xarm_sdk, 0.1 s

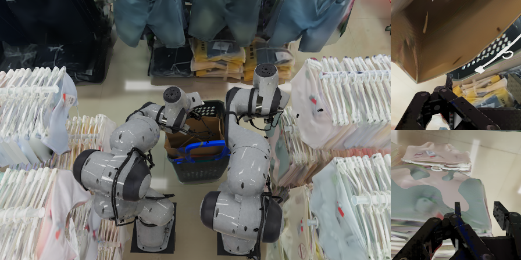R 380 -289 952, 9 -20 -98, 97 25 4, 48. L 458 44 826, 33 -15 -93, 46 89 2, 74. Camera -260 -13 1983, 48 2 -88, 3 -100 -1
right.set_servo_cartesian([380.4, -289.4, 952.3, 177.9, 12.4, 104.3])
right.set_gripper_position(469)
left.set_servo_cartesian([458.3, 44.2, 826.1, 179.1, 21.4, 152.3])
left.set_gripper_position(719)

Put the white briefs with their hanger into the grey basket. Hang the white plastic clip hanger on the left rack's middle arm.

right.set_servo_cartesian([400.8, -273.0, 931.7, 176.9, 7.8, 106.2])
right.set_gripper_position(463)
left.set_servo_cartesian([456.1, 65.6, 832.2, 177.5, 21.9, 158.5])
left.set_gripper_position(723)
